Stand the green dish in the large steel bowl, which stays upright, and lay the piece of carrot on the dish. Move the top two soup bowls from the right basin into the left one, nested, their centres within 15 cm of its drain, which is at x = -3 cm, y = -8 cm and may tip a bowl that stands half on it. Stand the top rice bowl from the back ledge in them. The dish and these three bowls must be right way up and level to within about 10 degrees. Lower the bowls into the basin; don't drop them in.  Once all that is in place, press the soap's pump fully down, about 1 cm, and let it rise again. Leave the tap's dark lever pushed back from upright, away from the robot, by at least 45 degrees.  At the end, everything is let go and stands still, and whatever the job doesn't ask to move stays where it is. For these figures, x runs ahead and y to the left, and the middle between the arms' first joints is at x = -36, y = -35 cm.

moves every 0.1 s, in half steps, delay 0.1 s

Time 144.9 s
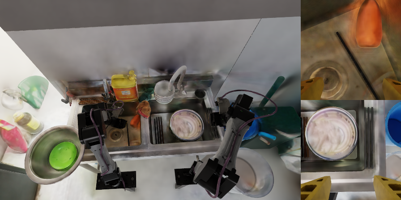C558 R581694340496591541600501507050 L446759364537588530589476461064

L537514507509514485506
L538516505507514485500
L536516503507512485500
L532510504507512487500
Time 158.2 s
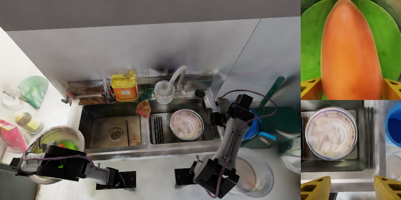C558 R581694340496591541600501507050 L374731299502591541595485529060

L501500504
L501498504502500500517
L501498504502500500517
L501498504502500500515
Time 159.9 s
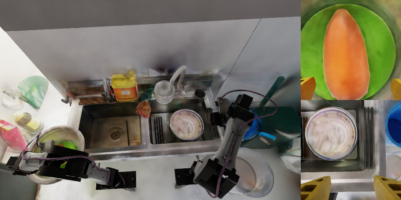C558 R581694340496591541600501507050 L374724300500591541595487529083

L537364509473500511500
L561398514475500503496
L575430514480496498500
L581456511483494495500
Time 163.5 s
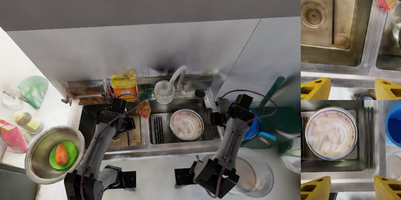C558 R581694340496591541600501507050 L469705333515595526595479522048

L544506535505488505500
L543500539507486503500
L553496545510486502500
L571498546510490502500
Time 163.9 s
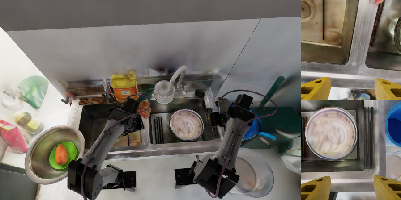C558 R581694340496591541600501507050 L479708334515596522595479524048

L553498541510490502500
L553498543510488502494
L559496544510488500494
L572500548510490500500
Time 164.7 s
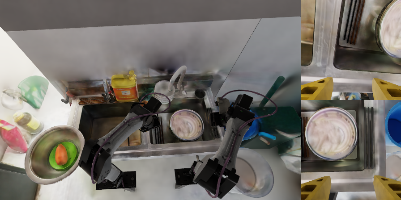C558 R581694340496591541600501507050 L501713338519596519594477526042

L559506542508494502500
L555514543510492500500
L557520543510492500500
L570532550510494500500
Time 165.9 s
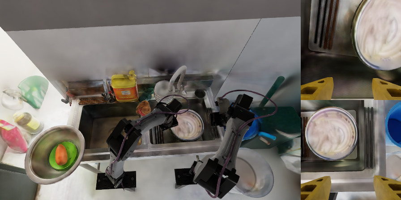C558 R581694340496591541600501507050 L525732347520597516593476529042

L531548551512496502500
L523530541512498502500
L521520541514498501500
L519516538514498501500
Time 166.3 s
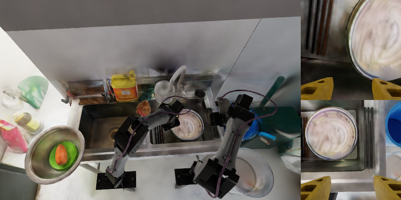C558 R581694340496591541600501507050 L529739350520597516592476529042

L519520538512498502500
L516522534511498504500
L514520531511498504500
L512516531511498504500
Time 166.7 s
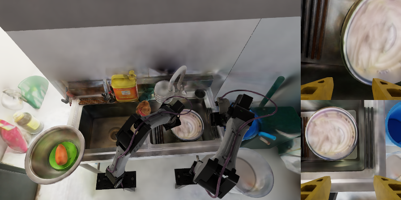C558 R581694340496591541600501507050 L531742352521596517592474529042

L512516531511498504500
L510518532511496504500
L508514530509496504500
L505510527509496504500
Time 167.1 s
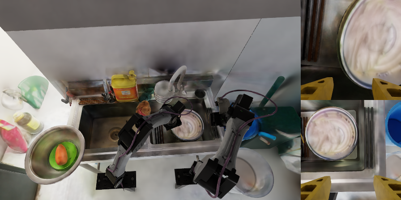C558 R581694340496591541600501507050 L532745353522596517592474529042

L505504525511498504500
L503502525511498504500
L502502523509498506500
L502502523509498506500
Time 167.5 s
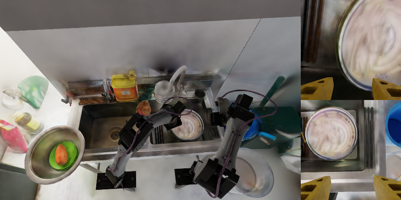C558 R581694340496591541600501507050 L533745353522596518592474529042

L501504518509498506500
L498504512505498505500
L497504507
L499500504
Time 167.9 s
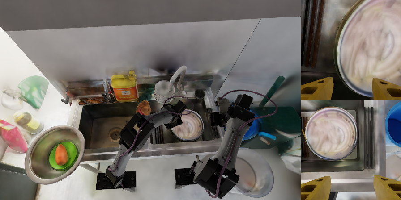C558 R581694340496591541600501507050 L533746356519596521592475529042

L498500502
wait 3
L495520495494502497500
L489540492489504496500
L484562487483506495495
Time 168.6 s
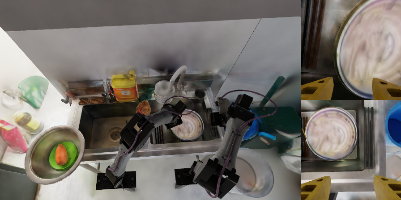C558 R581694340496591541600501507050 L533746356520596522592474529042

L477576483479506494495
L477568481479506494500
L489554484483508493500
L498540487487508491500
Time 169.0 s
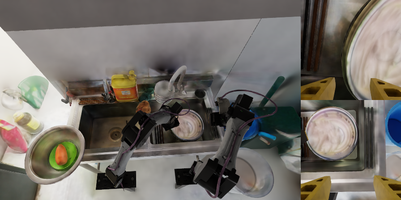C558 R581694340496591541600501507050 L530756355521597513592476531038

L502530488491508494500
L500530490493506495500
L500528492494504497500
L499526494494502497500
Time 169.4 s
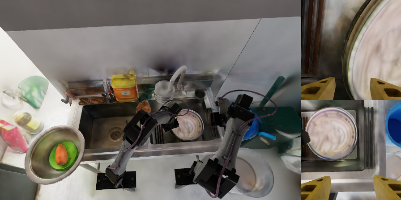C558 R581694340496591541600501507050 L531760355523597511592475529038

L498528491494502497500
L500526492
L501526494
L500522492
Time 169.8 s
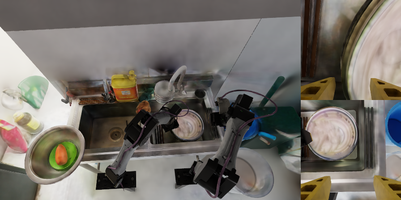C558 R581694340496591541600501507050 L531763355523597511592475529038

L498516491
L498510491
L498508491
L498508491
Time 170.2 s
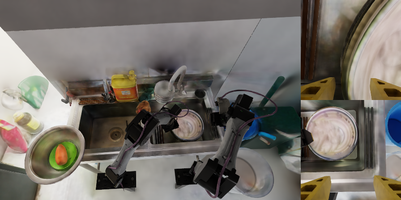C558 R581694340496591541600501507050 L531764355523597511592475529038

L496508491
L493508493
L493508495
L496504497
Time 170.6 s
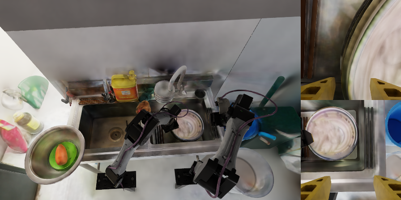C558 R581694340496591541600501507050 L531764354524597509592474529038

hold
hold
hold
L500500500500500502463
L500500500500500502463
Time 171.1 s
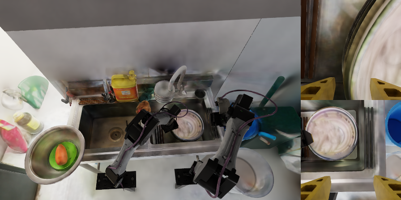C558 R581694340496591541600501507050 L531765354524597509592474529016

L500500500500500502485
L498500502502498502490
L498500502502498502490
L498500502502498502490
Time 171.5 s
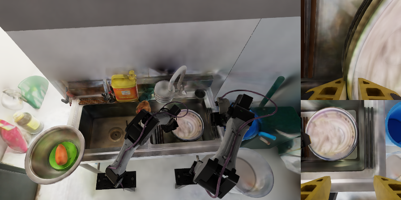C558 R581694340496591541600501507050 L531765354525597508592474528011

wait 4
L502474502502498498490
L506448503
L507418503503498494490
L513388507506498491490
L516364503507502487490
L522348504509504483491
L522330500511508484491
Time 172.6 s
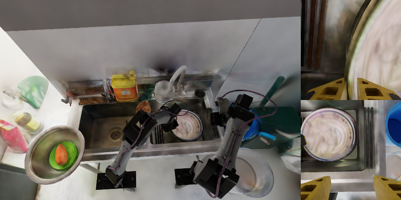C558 R581694340496591541600501507050 L529755352521597508593478530009

L528358503512510482492
L527346499514514482493
L526332493516518481493
L529344497518516479493
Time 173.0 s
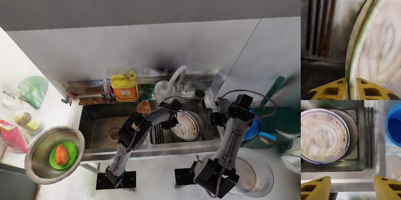C558 R581694340496591541600501507050 L526744350517598507594482529008

L529320497521518475493
L537348507522516472493
L541344510524516472493
L541340508524518470493
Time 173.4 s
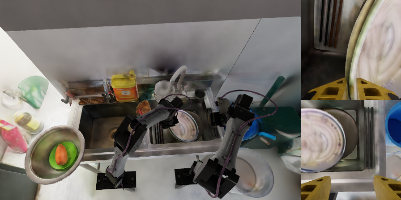C558 R581694340496591541600501507050 L524733347514599506595485526008

L543356510524516470493
L544374513522514468493
L544394516521512467493
L543408518520510469493
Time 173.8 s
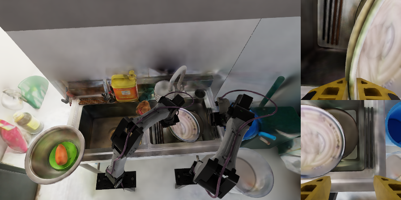C558 R581694340496591541600501507050 L524726346513599508596485522008

L545410521521510467493
L548408524521508467493
L548412524521508467493
L543424520516506470493
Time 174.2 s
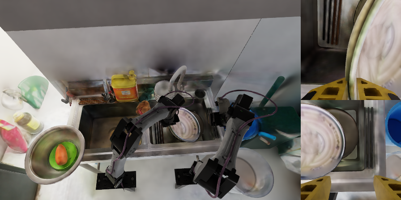C558 R581694340496591541600501507050 L525723346516598509596483520008

L530450512510504478493
L518480503505502487493
L506504499
L500516498
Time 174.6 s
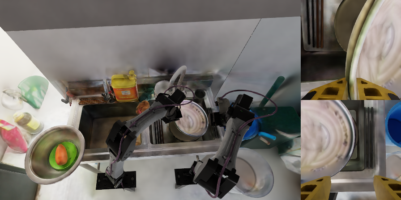C558 R581694340496591541600501507050 L530713349528595516594469516008

L498516500
L498516500
L477498481503506505493
L458478465507512503493
L435460455511514504493
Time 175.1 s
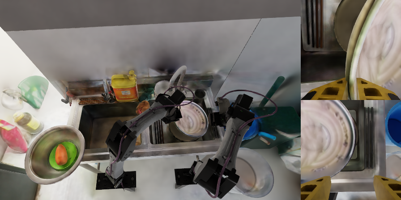C558 R581694340496591541600501507050 L528715347527595515594470515008

L425442457516516501493
L421438467518514501493
L439460480516510503493
L429482488511506506493
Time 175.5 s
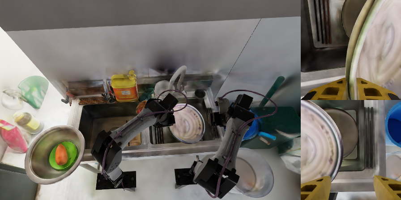C558 R581694340496591541600501507050 L520706339531593519594467505008

L418498492509504508493
L402502489509504508493
L424494494507504505493
L430488495509506504493
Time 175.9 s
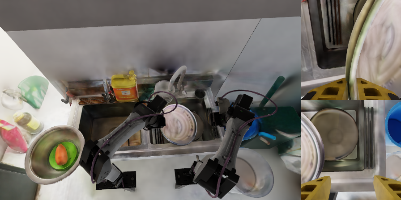C558 R581694340496591541600501507050 L507705337530593522595469502008

L429490497508506502493
L414498492506506503493
L430500493504504503493
L432502491502506502493
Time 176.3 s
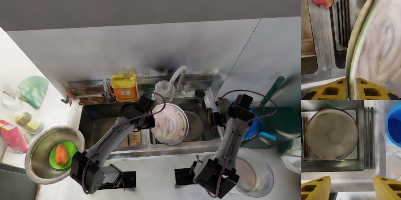C558 R581694340496591541600501507050 L493702337529592528595470500008

L432504491500508500493
L421508489498508500493
L435506490498506502493
L439508488496508501493
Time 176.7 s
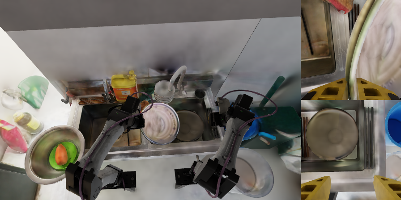C558 R581694340496591541600501507050 L482702337528591530596471499008

L439510486492510498493
L427514486491510496493
L442514485491508496493
L446514484491510496493
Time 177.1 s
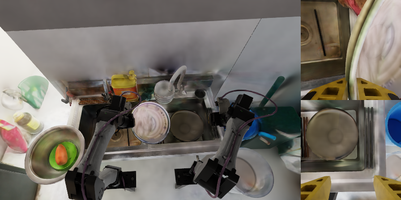C558 R581694340496591541600501507050 L469702338526591532596473500008

L447514480489512492493
L439514478488512490493
L453514481488510490493
L457516482488512490493
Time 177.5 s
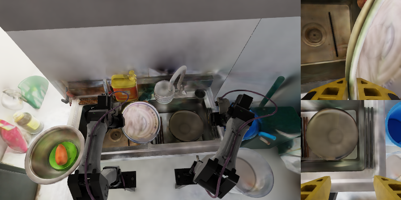C558 R581694340496591541600501507050 L454703339522592533597476500008

L456516484487512485493
L446514484485510483493
L460508486487508485493
L463504491491510484493
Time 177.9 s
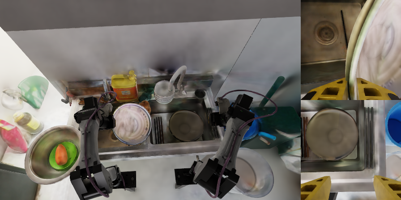C558 R581694340496591541600501507050 L443705338521593531597477500008

L461502492491512482493
L449506490490510480493
L463506489488508479493
L472510499488510479493
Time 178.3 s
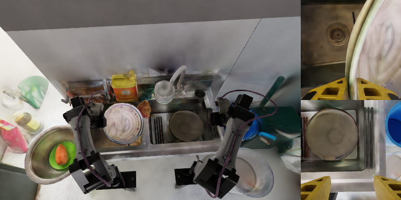C558 R581694340496591541600501507050 L429706340519593531598480499008

L476514510486514477493
L466520518484512475493
L478518508486508475493
L493522517484510475493
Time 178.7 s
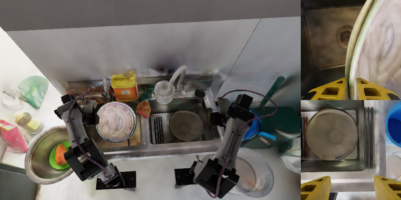C558 R581694340496591541600501507050 L420707344520594529598481495008

L505524529483514474493
L501530547481514474493
L510530531481510474493
L518542522477512473493
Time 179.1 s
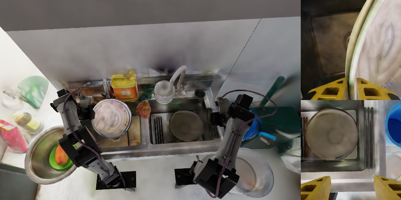C558 R581694340496591541600501507050 L413710354521594527598481490008

L521554516472514474493
L518568522468516474493
L524560503470512476493
L530568479468510478493
